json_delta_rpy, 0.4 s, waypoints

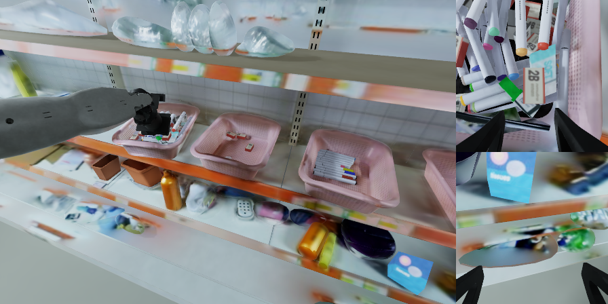R 600 -278 -201, 79 -8 -61, 1 -99 14, 89. L 548 670 121, 51 34 -79, 53 -85 -3, 45. Base. Head 33 36. Camera 112 80 546, 66 45 -59, 57 -82 1

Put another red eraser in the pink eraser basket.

{"right": {"position": {"x": 0.0, "y": -0.2, "z": 0.0}, "rotation": {"roll": 0.0, "pitch": -0.3, "yaw": 0.0}}, "left": {"position": {"x": 11.3, "y": 2.7, "z": -8.5}}, "head": {"pan": -0.1, "tilt": 0.0}}
